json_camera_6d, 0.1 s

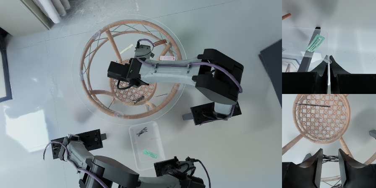R -10 -80 794, 7 -32 94, 99 16 -2, 30. L 71 311 773, -3 5 100, 22 98 -4, 2. Camera 784, 0 -18 -98
{"right": {"position": [-0.010, -0.080, 0.794], "rotation": [0.145, -0.933, -0.329, 0.987, 0.159, -0.015], "gripper": 0.030}, "left": {"position": [0.071, 0.311, 0.773], "rotation": [0.976, -0.216, 0.037, 0.217, 0.975, -0.043], "gripper": 0.002}}

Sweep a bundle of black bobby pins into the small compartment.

{"right": {"position": [-0.015, -0.037, 0.795], "rotation": [-0.064, -0.954, -0.291, 0.998, -0.068, 0.002], "gripper": 0.030}, "left": {"position": [0.071, 0.311, 0.773], "rotation": [0.976, -0.216, 0.037, 0.217, 0.975, -0.043], "gripper": 0.000}}
